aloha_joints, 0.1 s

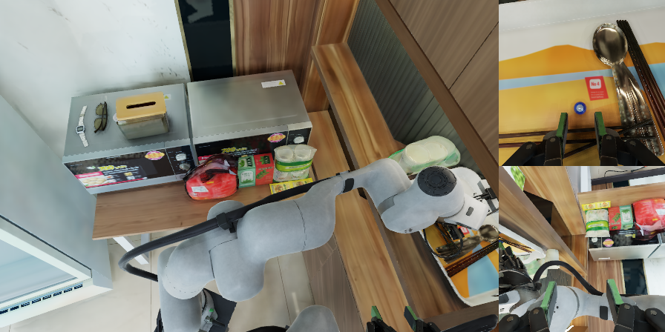R joints -59 -74 -19 -128 33 64 112, 102 -271 618, 70 25 -67, -37 93 -4, 57. L joints -54 18 -1 -79 -2 130 6, 446 -428 464, 28 -46 -84, -85 -53 1, 31. Camera -88 -41 1331, 48 20 -85, 39 -92 0
[-0.938, 0.314, -0.023, -1.388, -0.039, 2.275, 0.106, 0.36, -1.025, -1.297, -0.328, -2.237, 0.578, 1.125, 1.948, 0.66]

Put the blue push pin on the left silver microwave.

[-0.945, 0.429, -0.019, -1.226, -0.024, 2.178, 0.096, 0.36, -1.025, -1.297, -0.328, -2.237, 0.578, 1.125, 1.948, 0.66]
